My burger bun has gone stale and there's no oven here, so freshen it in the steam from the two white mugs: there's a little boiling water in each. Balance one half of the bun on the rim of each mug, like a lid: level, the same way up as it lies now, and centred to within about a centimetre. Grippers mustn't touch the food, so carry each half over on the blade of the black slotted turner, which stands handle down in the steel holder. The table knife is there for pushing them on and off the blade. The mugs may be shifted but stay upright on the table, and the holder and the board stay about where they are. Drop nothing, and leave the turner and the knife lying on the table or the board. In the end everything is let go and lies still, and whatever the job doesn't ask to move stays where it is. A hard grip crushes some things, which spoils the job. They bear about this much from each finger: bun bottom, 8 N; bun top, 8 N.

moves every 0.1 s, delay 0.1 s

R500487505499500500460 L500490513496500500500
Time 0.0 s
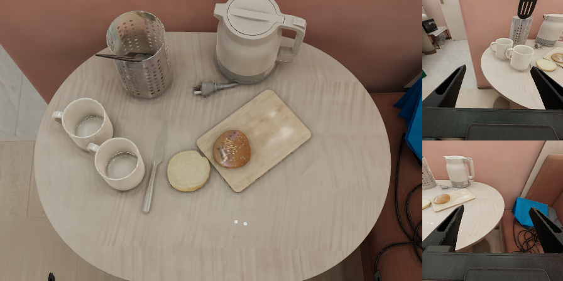C570 R585702265501504600600498499101 L422705267501506600600500499101

R500475510499500499460 L499477527492500500500
R499471515498500499468 L498477535490499500500
R499475517497500498488 L499481536492500500500
R499478517496500498500 L498485535493499499500
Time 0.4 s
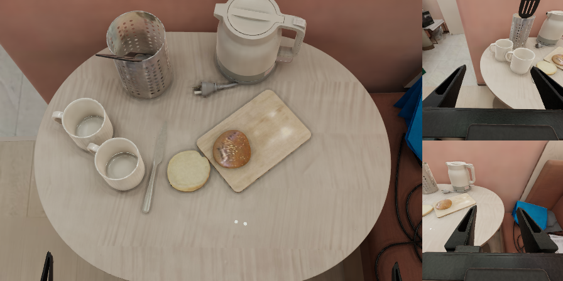C570 R585693268501505600600498499058 L422698276501516599600500499101

R496480518496498498500 L500488536494500499500
R494482519497496498500 L502489537495501500500
R493484520496496498500 L502490537495501500500
R489488519496493498500 L505491537497501500500
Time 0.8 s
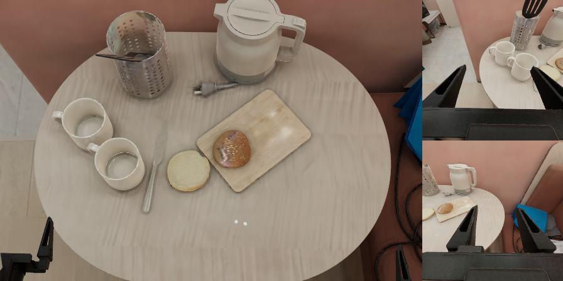C570 R583686274499508600600496502056 L423694288502523597600499498101

R486490519496491499500 L508492538498502501500
R484492518497490499500 L511494537498503501500
R486493517497491499500 L512494537499503501500
R485494516497490499500 L514495537500503501500
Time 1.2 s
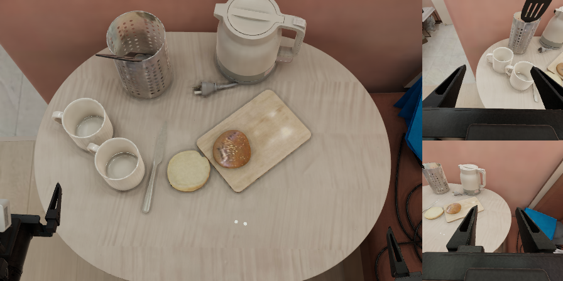C570 R579681280488512599599495513056 L426692302504528596600500496101

R487495515497491499500 L515496536500503500500
R488496515497492499500 L517496535501503500500
R488497515497491499500 L518496535502503501500
R487497514497490500500 L519497534502503501500
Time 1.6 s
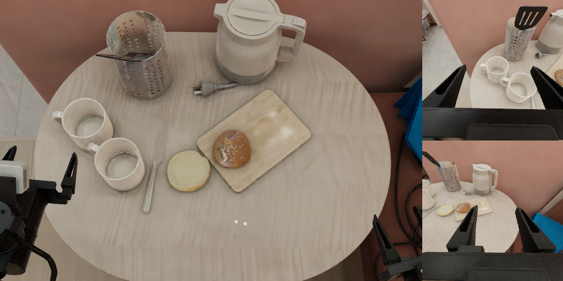C570 R572678286472515595596495529056 L432690317508528596600501491101

R489498514497492500500 L521497533503503500500
R488498513498492500500 L523496533503503499500
R487499513498491500500 L523498532503503499500
R486500512498490500500 L524497531504503499500
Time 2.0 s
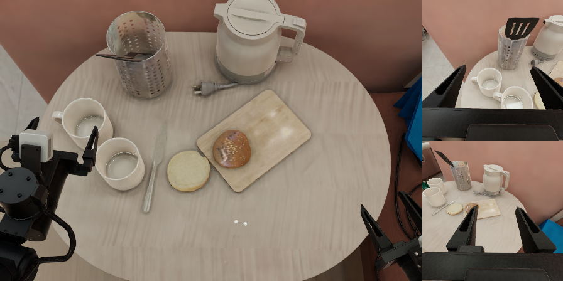C570 R567677291460518590591497541056 L441690329512525596599502487101

R488500511498491500500 L524498528504502499500
R490500510498492500500 L522498525504502499500
R492500508498494500500 L517498518503502499500
R494501506499495500500 L514498515
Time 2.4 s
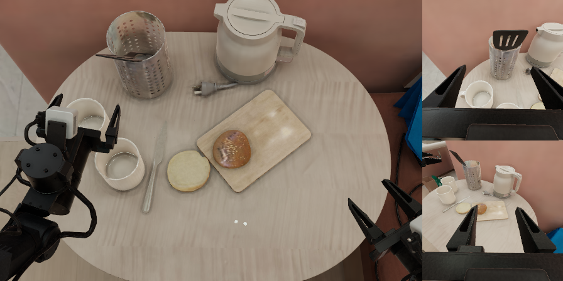C570 R562676293450519584586499551056 L449689339516521596599502484101

R495501505499496500500 L513496512503501499500
R496501505499497500500 L511497511503501499500
R496501504500497500500 L509498509
R497501503 L507498508
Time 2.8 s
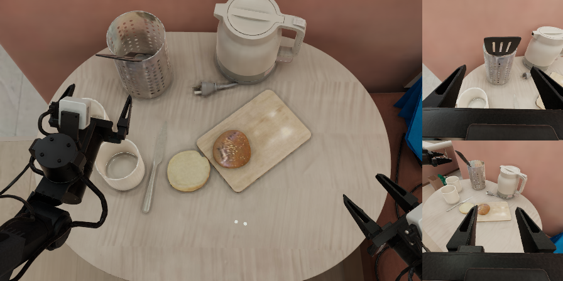C570 R560676295445520581583500556056 L454689343517519597598502482101

R498501503500498499500 L507498506502501499500
R497501502499497499500 L506498506
R497501503 L506499506
R498501503499498500500 L506498506502500499500
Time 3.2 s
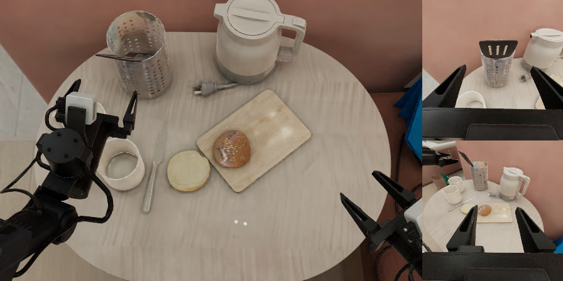C570 R559675296442520579581500559056 L456689346518518597598502481101

R499502502 L503498504
R500502502 L501499502
R500502501 L500498501
L500498501
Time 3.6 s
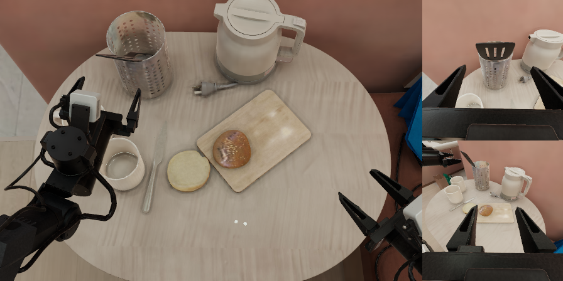C570 R558675296441520578580500560056 L458689347519517597598501481101

L500498501
L500498501
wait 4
L501501510
L502502520
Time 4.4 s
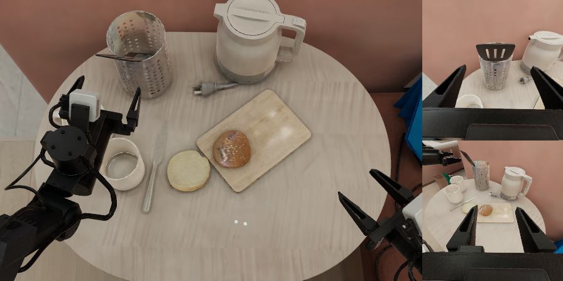C570 R558675297441520578580500560056 L458688347518516597598501481101

L503503524499500499500
L501502522
L501501518
L500501513
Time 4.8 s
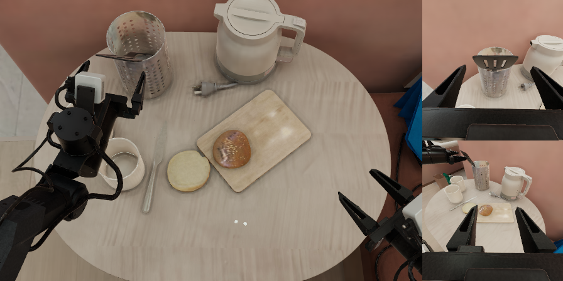C570 R558675297441520578580500560056 L459688355519515597598500481101

L500502511
L500501509
L500501509499501500500
L500501508
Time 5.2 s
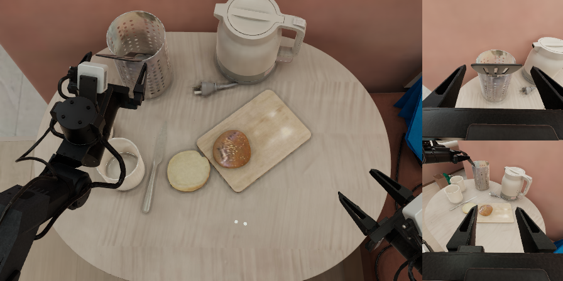C570 R558675297441520578580500560056 L460689359519515597598500481101

L498501508
L499502508
L499502506
L499501503500500500460
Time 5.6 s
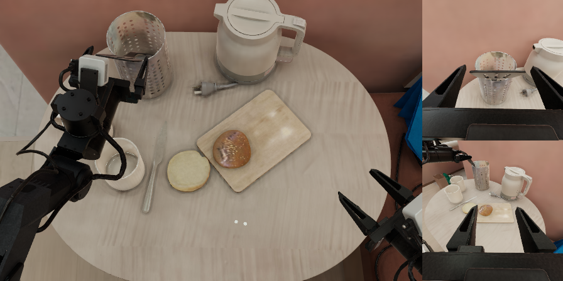C570 R558675297441520578580500560056 L460689362520516597598499480101

L499500500500500500460
L499501500500500500460
L499501500499500500460
L499501500499500500460
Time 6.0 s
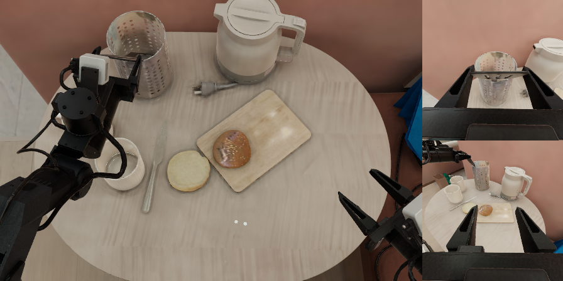C570 R558675297441520578580500560056 L460689363520516597598499480075

L499500500500500500460
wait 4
R496497497500498503500 L493487496502504499490
R492493494501495505500 L486474492504509499490
R492494493501495505500 L482470491505508499490
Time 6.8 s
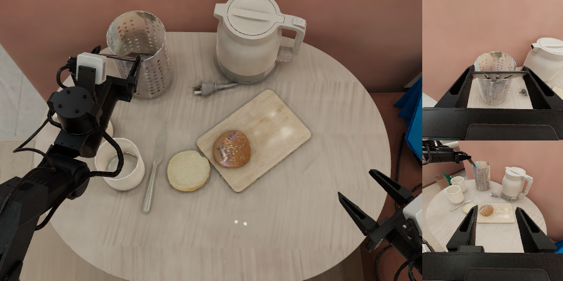C570 R557675296439519577579502561056 L459688362525516596597499475075

R492494493500495505500 L481467490506507498490
R490493491500494506500 L482467489506509498490
R490491491500494506500 L479464489507510499490
R493494493500495504500 L484473493505506499490
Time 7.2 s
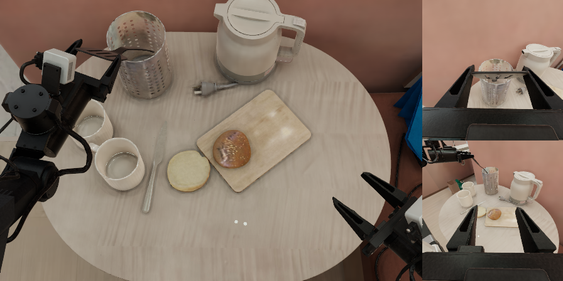C570 R554673294433515573574508567056 L453678358539510592592498462075

R493494493500495504500 L485472493505506499490
R492493492500494505500 L485469491505509498490
R491492491500493506500 L479462490507509497490
R494495494500496504500 L484469492506505498490
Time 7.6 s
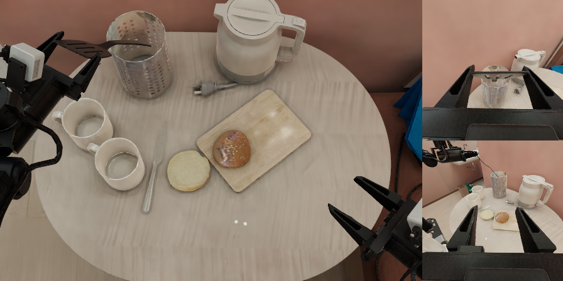C570 R551670291427510567568513572056 L447668355550505586587498450075

R493495493500495504500 L486472491505506498490
R491493491499493505500 L488469487505510497490
R491491490499493506500 L483464487505510497490
R491491490498493506500 L495466479503510496490
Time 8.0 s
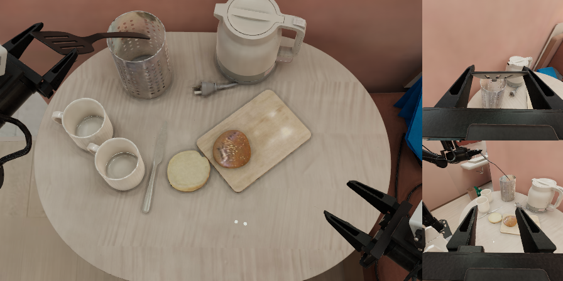C570 R549668289422506562562517576056 L443660352559499581581496441075

R490491490498492506500 L507472473501510494490
R491492491499492505500 L513477471500510494490
R492493491499493505500 L515481471499510495490
R492493491498493505500 L518484470497510495490
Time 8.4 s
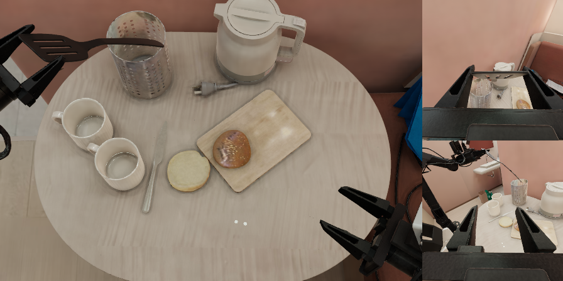C570 R545664285415500553551524582056 L444648342571493570569490429075

R492493491498492505500 L521484468497510494490
R495496494499495503500 L516488476498507496490
R495496495498495503500 L515489476499507497490
R493494492497493504500 L517488472497509495490
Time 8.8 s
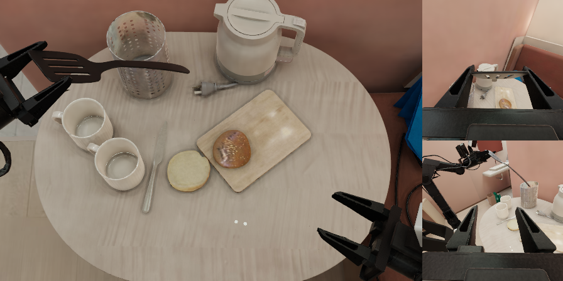C570 R542661282411496546543529586056 L450643332578491562560482422075

R492493491498493504500 L520486467497511495490
R494495494499495503500 L514488476499508497490
R494495494498495503500 L514489476499508496490
R494494492497493504500 L517488472497509495490
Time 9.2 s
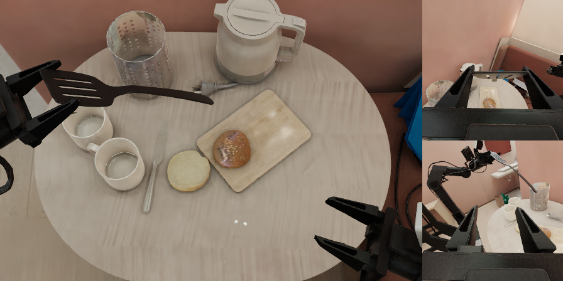C570 R540658280408492539535533588056 L456639322584488552548473417075

R493493490498492505500 L520486466497511495490
R495496494499495503500 L514488474499508497490
R494497494498495503500 L514489475500507497490
R493494492497493504500 L517490472497509495490
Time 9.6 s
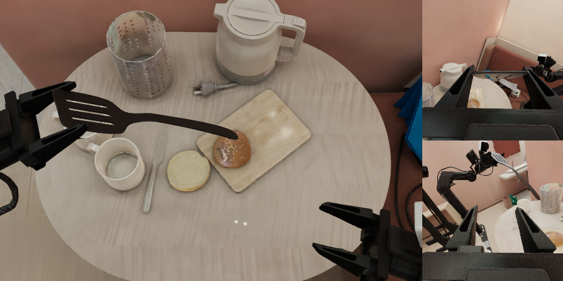C570 R538656277406488532526537589056 L461635312589486542536467413075

R493493491497492504500 L519487465497511495490
R495496494498495503500 L513489474499508497490
R495496494497495503500 L513489475499508497490
R494494492496494504500 L516489472497509495490
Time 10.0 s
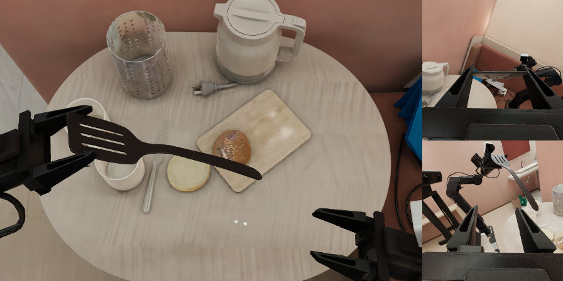C570 R536653274404484525516541590056 L467632302593482532523460411075

R494493492497494504500 L516488469497510495490
R495495493498494503500 L513490473499508497490
R495497495499495502500 L510492479499506498490
R496498496498496501500 L509494483498505497490
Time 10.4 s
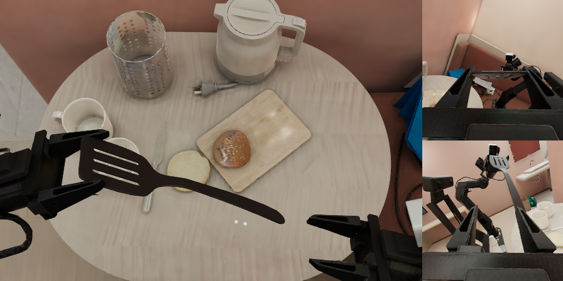C570 R534650271404480518507545589056 L472628292595479522511456411075

R497498496498497501500 L507494485498505497490
R497497496499498502500 L506496487499504498490
R498497496499498502500 L505495489500503499490
R498498497 L504495490500503499490
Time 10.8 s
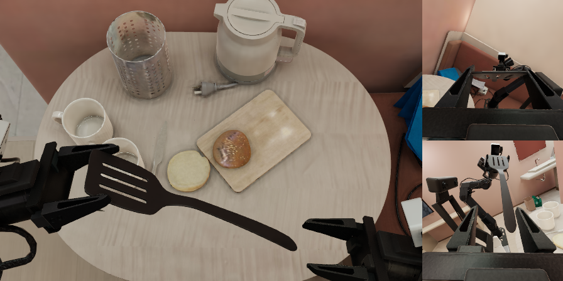C570 R533649270403479515503546589056 L475627287596477518505452412075

R498499498499498501500 L504496491499502499490
R498498497 L504496491500502499490
R498499498499498501500 L503495490500503498490
R499499498 L502496493
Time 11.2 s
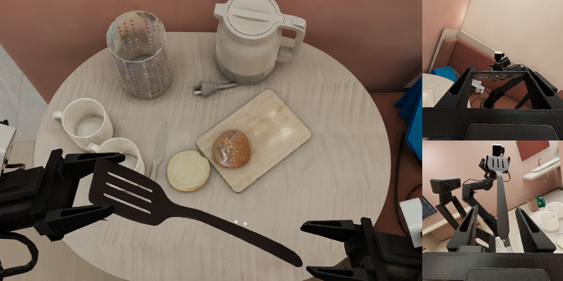C570 R532649269403478513501547588056 L477626285596476515501450413075

L501497496
L500498498
L500498498
L500498498
L500499498
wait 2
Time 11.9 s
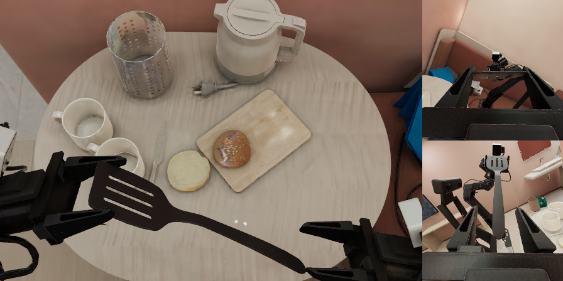C570 R532649269403477512500548588056 L477625283596475514500450413075

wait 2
R491502500
R483504499
R479506498
R481504498499499500500
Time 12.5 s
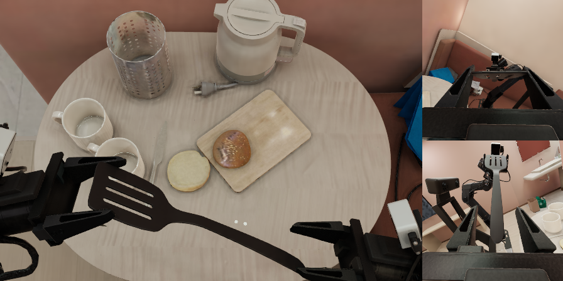C570 R528650269404477513500547588056 L477625283596475514500451413075

R484504499
R489502498
R491501499
R492501500
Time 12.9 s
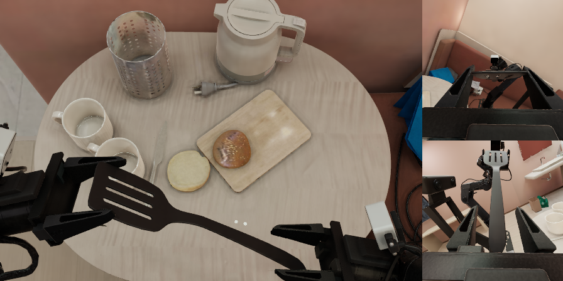C570 R522651268404476513500549587056 L477625283596475514500451413075

R492501500500500501500
R492501500
R492502500
R493502500
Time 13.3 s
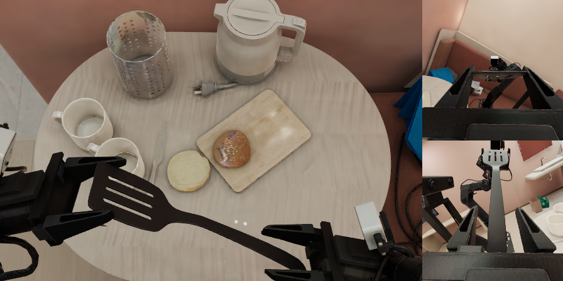C570 R519652268404476513499549587056 L477625283596475514500451413075

R496501500500500500460
R498500500500500500460
R500499501500500500460
R500500501500500500476
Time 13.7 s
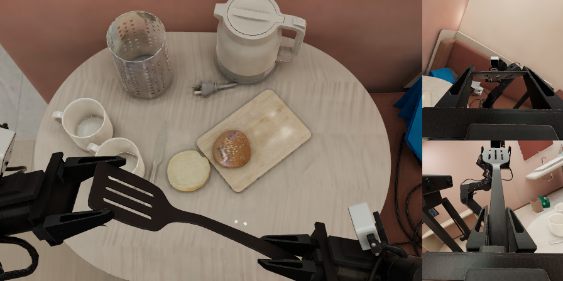C570 R518652268404476512499549587024 L477625283596475514500451413075

R500500501500500500477
R500500501500500500477
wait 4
L500500500500500500527
L500500500500500500527
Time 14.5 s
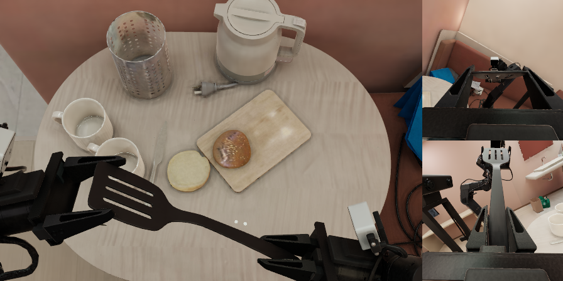C570 R518652268404476512499549587024 L477625283596475514500451413076

L500500500500500500522
L500500500501500500505
hold
hold
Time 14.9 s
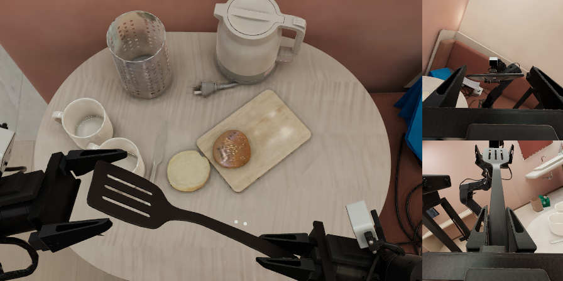C570 R518653269404476513499550587024 L477625283596475514500451413100

hold
R510503499501501499490 L492506500500499502500
R521507499 L483511499
R524512502502504497490 L488523503502497506500
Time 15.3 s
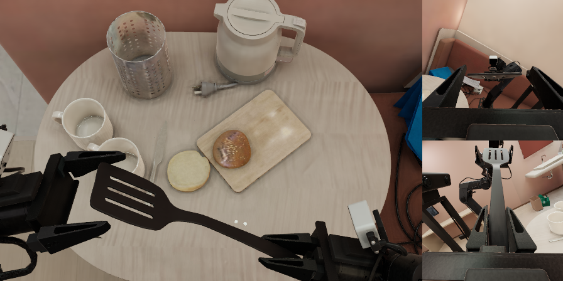C570 R520654269403477512499550587024 L475626283596476513500451413100

R521516506504506494490 L498534508504496510500
R512512504503504495490 L502525506500498507500
R510512506502504495490 L504524506500499508500
R511516507503505494490 L506530507503499511500
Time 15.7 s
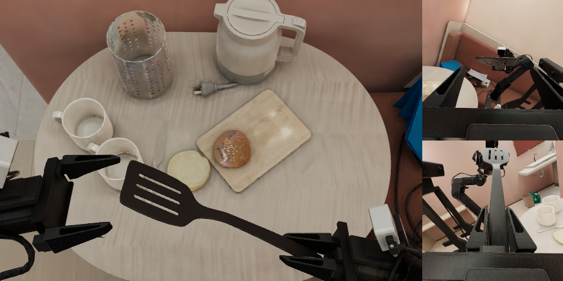C570 R526658270403482516506547588024 L474636285597484516507454412100

R511515507503505494490 L506529507500499510500
R512517507502504493490 L504529508501499511500
R514519508503505492490 L503533510502500513500
R512517508502505494490 L503529510499500511500
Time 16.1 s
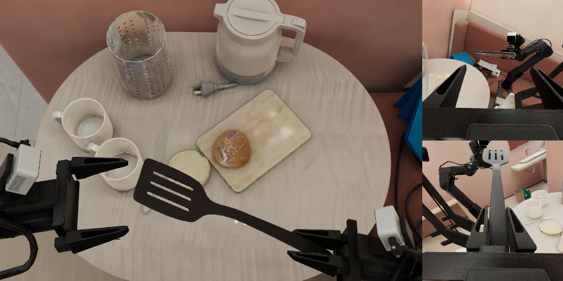C570 R531666273403492521516541590024 L476648286599500516515464408100

R512519508502505494490 L501529511500500512500
R514523510503505492490 L499532511502501515500
R511519509501504493490 L499526511499501511500
R512520509500504493490 L497527512499501512460
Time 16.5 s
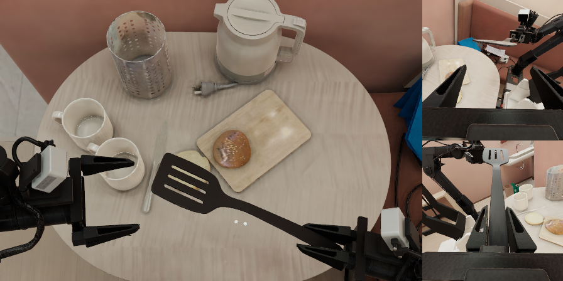C570 R536674276404500527525535590024 L476661290597517515520470407100

R515524510501504492490 L495532513502502515460
R512518509500504494490 L496524510499501511460
R512519510500504494490 L494525511499501512466
R515523511502503492490 L491530512502503515479
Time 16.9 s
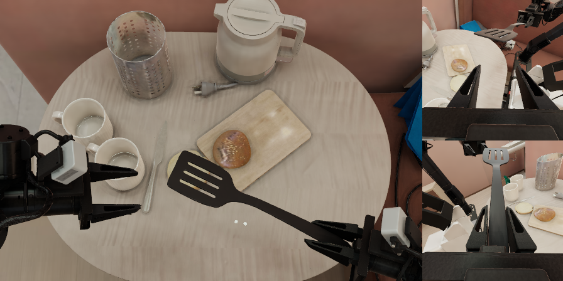C570 R540681279405509531532531589024 L475670293594532513522475406055

R511518509500503494490 L494521510499502510492
R512519510499503494490 L493523511498502511500
R515524512501503492490 L489528513501504516500
R519528514499504492490 L486531514501505518500
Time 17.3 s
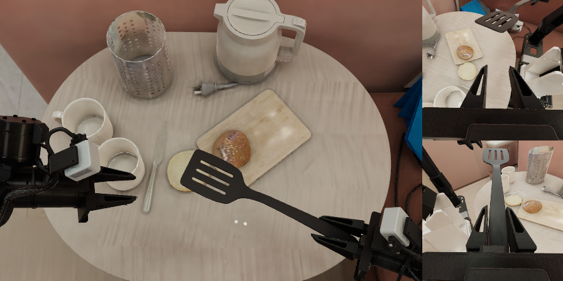C570 R546690283408518535539521590024 L472681297586550511521484403034

R519530514498504492490 L486534515500505518500
R519530514499504491490 L485532514500505518500
R520530514499504491490 L485530514501506518500
R520530514498504492490 L485529514501506517500
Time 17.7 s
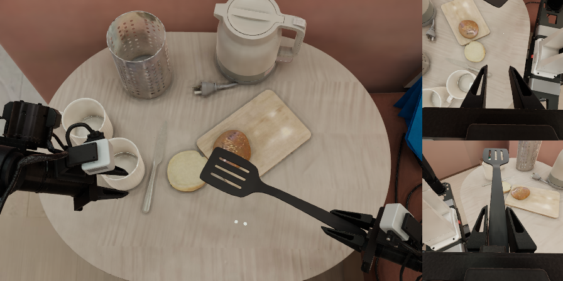C570 R552700287412527539544515589024 L466693301573568507517491402034

R520530514498504492490 L485529513500506517500
R521530514499503491490 L485529512500506518500
R520529513499503491490 L486527512500506517500
R513519508498502495490 L492517507500504510500
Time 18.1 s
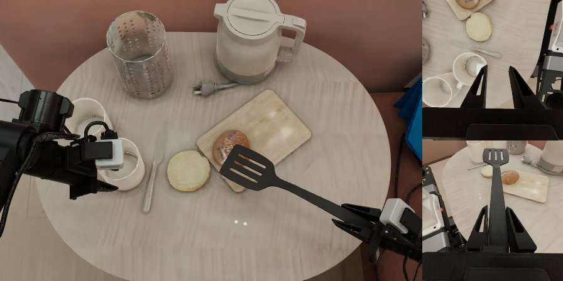C570 R561713293419539544550507586024 L459705307551586503509498400034

R511515506498502496490 L493515507500504508500
R512515508499502495490 L491515507500504510500
R512516508500501495490 L492515507500504510500
R508513505499501497490 L495512505500503507500
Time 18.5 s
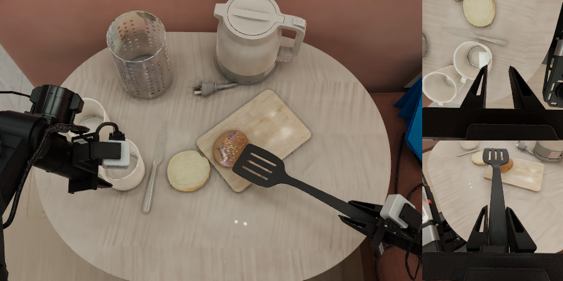C570 R566719295424546545553504585024 L455711310538592501504500400034

R507510504499501498490 L496509504500502505500
R506508504500500497490 L496508504500502505500
R506507503 L497508504500502505500
R505506503500501498490 L498508503500502504500
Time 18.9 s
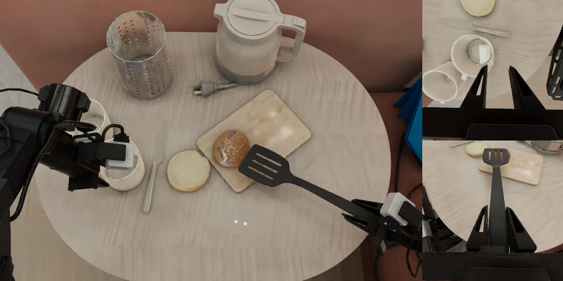C570 R568723297426548546553502585024 L453715311531595500501500400034

R505507503 L498507503500502504500
R505506503500500498490 L497507503500502504500
R505507502499500498490 L497507503500502504500
R503504501 L498504503
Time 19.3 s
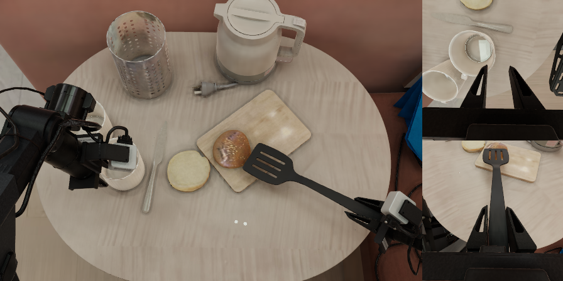C570 R570725298427550547554500584024 L452717312526597499499499400034

R501502501 L500502502
hold
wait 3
L502510501
L504518501
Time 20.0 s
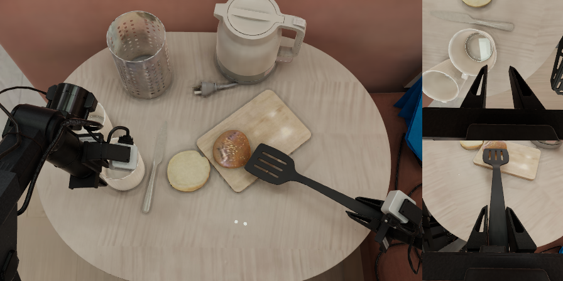C570 R571726299428551547554500584024 L452718312524597499498500400034

L505523499
L504521498
L503517498
L502512499
